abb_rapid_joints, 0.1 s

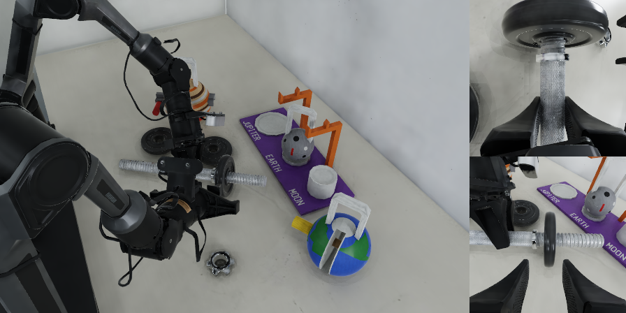R joints 26 97 -19 -22 -46 -1, 292 -94 90, 63 59 -50, 73 -67 13, 36. L joints -24 121 -65 -64 48 67, 298 9 38, -13 -68 -72, -60 -53 60, 24. Camera 126 -558 669, 31 64 -71, 89 -45 -1
T_ROB_R: MoveAbsJ [26.1,97.0,-18.9,-22.0,-46.0,-0.6], vmax, fine, tool0;
T_ROB_R: g_MoveTo 36.4;
T_ROB_L: MoveAbsJ [-24.3,120.9,-64.8,-64.3,48.4,66.8], vmax, fine, tool0;
T_ROB_L: g_MoveTo 24.2;

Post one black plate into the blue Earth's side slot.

T_ROB_R: MoveAbsJ [27.9,101.1,-22.3,-19.0,-46.3,-1.8], vmax, fine, tool0;
T_ROB_R: g_MoveTo 36.0;
T_ROB_L: g_MoveTo 0.0;
